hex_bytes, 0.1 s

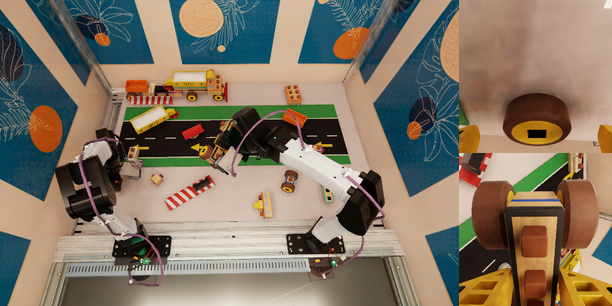R -25 716 437, -63 70 33, -66 -71 25, 31. L -453 914 411, -27 96 -4, 15 0 -99, 85. Camera 943, 0 87 50, 100 0 0

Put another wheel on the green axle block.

800800800800800800FFF7FD7FF81480080080012D
